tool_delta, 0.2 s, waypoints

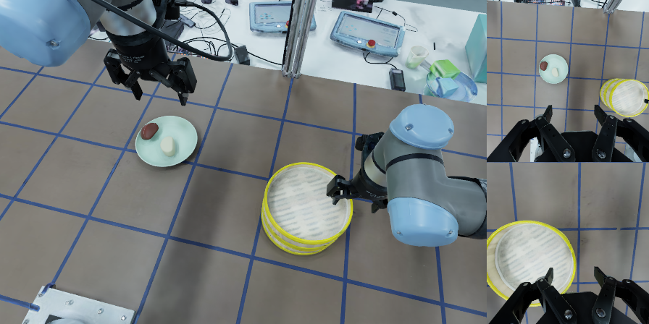R 266 638 249, 1 100 0, 97 -1 -23, 87. L -159 424 387, 1 100 6, 99 0 -16, 88. Camera 785, 0 87 50, 100 -1 0

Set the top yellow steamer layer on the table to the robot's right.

R501503513500500499459
